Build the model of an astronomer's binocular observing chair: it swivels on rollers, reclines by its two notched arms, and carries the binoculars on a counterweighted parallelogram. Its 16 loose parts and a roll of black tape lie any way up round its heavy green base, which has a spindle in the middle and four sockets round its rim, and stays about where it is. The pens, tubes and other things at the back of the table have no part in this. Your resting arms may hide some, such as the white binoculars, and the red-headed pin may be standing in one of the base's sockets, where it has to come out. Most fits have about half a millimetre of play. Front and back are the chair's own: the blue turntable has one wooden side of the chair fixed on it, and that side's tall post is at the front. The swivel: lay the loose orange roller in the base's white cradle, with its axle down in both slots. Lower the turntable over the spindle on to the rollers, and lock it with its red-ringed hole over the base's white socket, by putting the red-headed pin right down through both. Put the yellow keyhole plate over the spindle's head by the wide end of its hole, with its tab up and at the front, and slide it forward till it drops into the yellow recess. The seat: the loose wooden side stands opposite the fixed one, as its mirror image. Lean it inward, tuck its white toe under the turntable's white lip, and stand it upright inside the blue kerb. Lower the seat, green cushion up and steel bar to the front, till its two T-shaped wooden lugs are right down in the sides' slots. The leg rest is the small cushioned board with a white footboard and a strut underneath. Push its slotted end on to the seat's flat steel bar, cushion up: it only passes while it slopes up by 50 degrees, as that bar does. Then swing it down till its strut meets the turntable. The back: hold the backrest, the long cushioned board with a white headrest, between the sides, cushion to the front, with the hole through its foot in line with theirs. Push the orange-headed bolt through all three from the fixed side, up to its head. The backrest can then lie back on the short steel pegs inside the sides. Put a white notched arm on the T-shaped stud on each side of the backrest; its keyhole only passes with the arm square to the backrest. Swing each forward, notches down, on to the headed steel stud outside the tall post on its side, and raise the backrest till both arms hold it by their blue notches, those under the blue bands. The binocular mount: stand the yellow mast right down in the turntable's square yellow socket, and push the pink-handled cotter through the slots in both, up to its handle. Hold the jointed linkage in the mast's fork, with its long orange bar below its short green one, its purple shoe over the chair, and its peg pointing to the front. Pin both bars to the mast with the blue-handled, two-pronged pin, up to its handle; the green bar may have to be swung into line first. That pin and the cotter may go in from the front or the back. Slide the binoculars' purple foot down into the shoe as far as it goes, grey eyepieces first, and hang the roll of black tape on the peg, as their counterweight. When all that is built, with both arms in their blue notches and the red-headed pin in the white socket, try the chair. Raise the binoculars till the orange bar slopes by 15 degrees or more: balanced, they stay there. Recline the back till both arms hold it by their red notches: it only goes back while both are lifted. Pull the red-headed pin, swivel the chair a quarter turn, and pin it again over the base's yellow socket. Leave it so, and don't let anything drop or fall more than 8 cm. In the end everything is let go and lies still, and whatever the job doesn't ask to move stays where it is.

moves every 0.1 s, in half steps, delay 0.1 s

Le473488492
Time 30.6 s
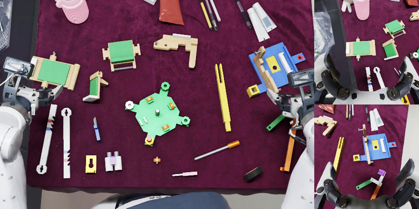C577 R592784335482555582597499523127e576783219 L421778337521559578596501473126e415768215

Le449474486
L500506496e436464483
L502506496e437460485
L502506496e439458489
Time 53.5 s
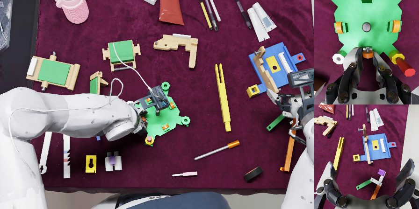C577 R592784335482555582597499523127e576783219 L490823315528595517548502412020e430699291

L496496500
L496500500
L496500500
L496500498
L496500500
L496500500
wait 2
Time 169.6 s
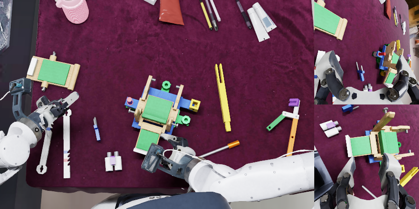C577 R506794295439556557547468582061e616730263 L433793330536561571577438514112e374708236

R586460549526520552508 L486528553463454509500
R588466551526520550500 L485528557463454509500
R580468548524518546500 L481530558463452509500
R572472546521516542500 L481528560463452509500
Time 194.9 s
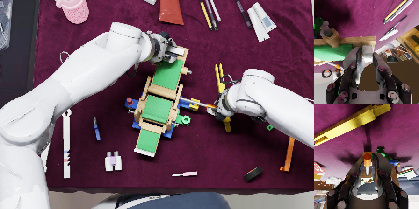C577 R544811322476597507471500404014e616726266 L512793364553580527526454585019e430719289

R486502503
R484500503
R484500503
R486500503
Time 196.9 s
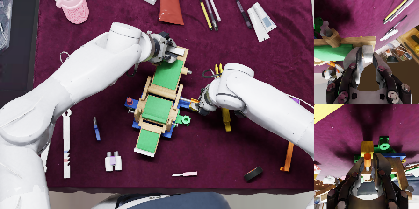C577 R532812326476597507471500404014e607735271 L512793364553580527526454585019e430719289

R482500503e486520501
R500500500500500500490
R500500500
hold
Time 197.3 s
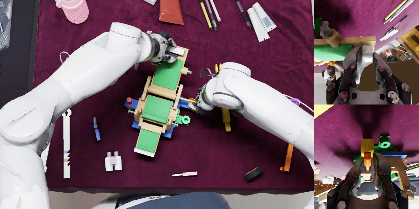C577 R531812327477597507471500404014e606737271 L512793364553580527526454585019e430719289

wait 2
R500498500
R502498500
R502498502
R500500502
hold
R498500500
hold
R498498500
R496498500
R496498502
R492498505
R486498505
R486498503
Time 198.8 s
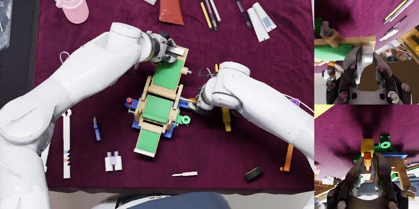C577 R531812327478597507471500404014e605737272 L512793364553580528526454585019e430719289

R500500500500500500490
R500500500
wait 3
L498500500498498498490
L494500500
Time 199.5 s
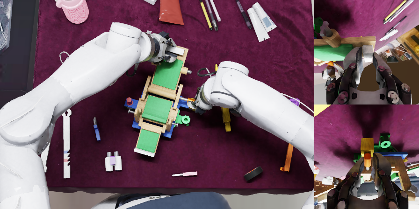C577 R530812327478597506471500404014e605737272 L512793364553580527526454585019e430719289

L494500500
L496500502
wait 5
L498498504
R498500502 L498498504
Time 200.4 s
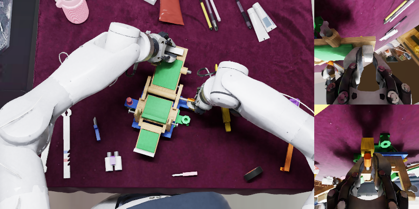C577 R530812327478597506471500404014e604737272 L512794364554580527525455586019e430719289

R496500502
R492500503
R488500503
R490500501
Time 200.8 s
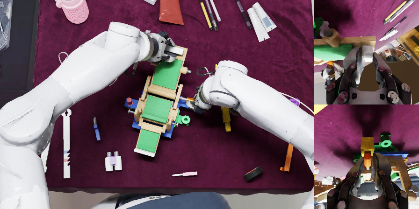C577 R529812328478597506471500404014e604737273 L512793364554580527525455586019e430719289

R496500500
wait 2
R496500498
R494500498 L502500500
R490500499
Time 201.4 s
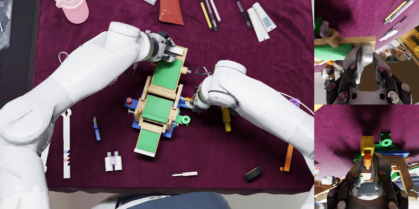C577 R529812328478597507470500404014e603737273 L512793364554580527525455586019e430719289

R490500501
R490500501
R490500501
R490500499
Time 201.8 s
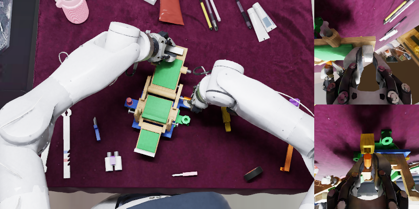C577 R527812328478597507470500404014e602737274 L512793364554580527525454586019e430719289

R492500499
R490500501
R488500501
R486500501
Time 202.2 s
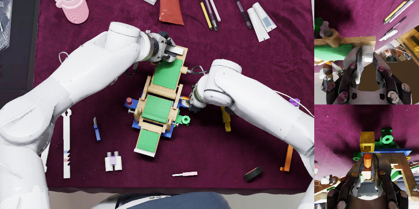C577 R526812329478597507470500404014e601737274 L512793364553580527525454585019e430719289

R486500501
R486500501
R488500501
R490500499e494512498 Le500490502
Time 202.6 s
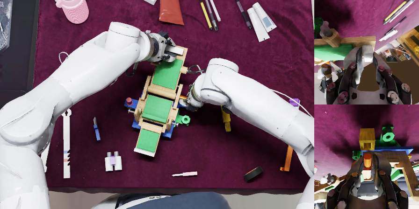C577 R524812329478597507471500404014e599738275 L512793364553580527525454585019e430718289

R492500499e496510498 Le500490502
R494500498
R494500496
R494500496
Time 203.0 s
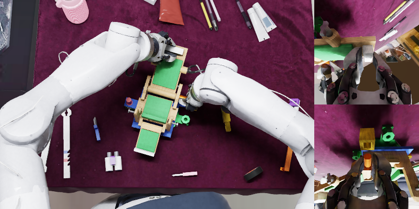C577 R524812329478597507470500404014e599739275 L512793364553580527525454585019e430718289

R494500496
R494500498
R494500498
R494500496 L500504502496498502490
R494500496 L500510506492500503490
R494500496 L501514508488500503490
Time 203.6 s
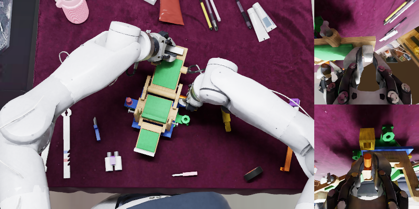C577 R524812329478597507470500404014e599739275 L512794364553581526525456586019e432718290

R494500498 L500514506488500503490
R494500498 L498508504494500502490
R494500496 L498504502
R494500496
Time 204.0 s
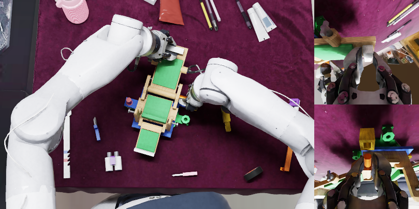C577 R524812329478597507470500404014e599739275 L512796365552583521526462589019e437718290

R494500496
R494500498
R494500498
R494500496
R494500496
R494500498500500502514 L498500500500500500514
R494500498500500502514 L498500500500500500512
R494500496500500502512 L500500500500500500510
R496500496
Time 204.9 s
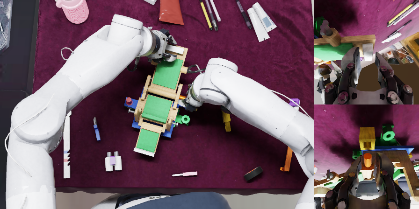C577 R524812329478597507470500405026e599739275 L512796365552583521526462589029e437718290

hold
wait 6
R508472497 L486476495
R514444497 L471454488
R536430493512486497500 L454434482516506501500
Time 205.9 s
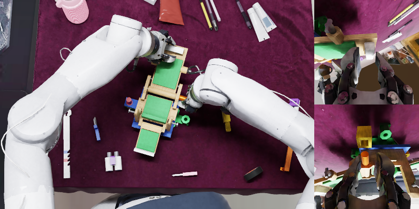C577 R524807328478597506470499404027e602737273 L509792364551583521526462589029e431715289

R555434484524472494500 L449430468528516504500
R574458470533458489517 L448442452543528507540e387446465
R577478464539450489517 L452454448553534508540e394452456
R579496456541448487511 L453470440555536510529
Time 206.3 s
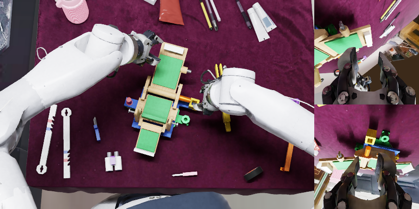C577 R535798326479596520493519402037e613732266 L500781359552578535538442572051e414708285

R579502454539448487500 L455476441555534510510
R574508450537446487500 L459480443555534510500
R577512454535446487500 L457480445555534510500
R569518458529444486500 L457482445553534510500
